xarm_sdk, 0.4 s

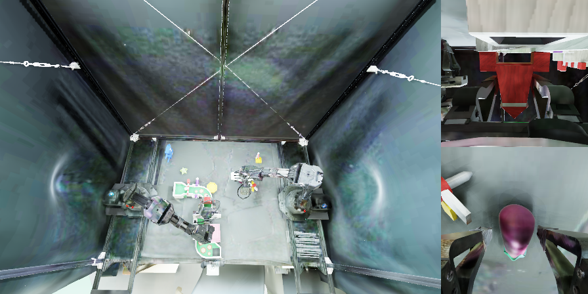R 145 -150 21, 8 -1 -100, -1 100 -1, 49. L -9 59 85, 97 2 -24, -3 100 0, 41. Camera -234 9 1226, 45 -1 -90, 2 -100 2
right.set_servo_cartesian([144.7, -150.2, 21.5, -179.4, 4.5, -179.5])
right.set_gripper_position(643)
left.set_servo_cartesian([-9.1, 59.3, 85.4, -179.5, 76.0, -178.0])
left.set_gripper_position(538)

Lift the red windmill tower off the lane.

right.set_servo_cartesian([145.5, -147.7, 24.1, -179.9, 4.7, -179.5])
right.set_gripper_position(661)
left.set_servo_cartesian([-10.1, 58.6, 102.0, -179.5, 76.0, -178.0])
left.set_gripper_position(0)
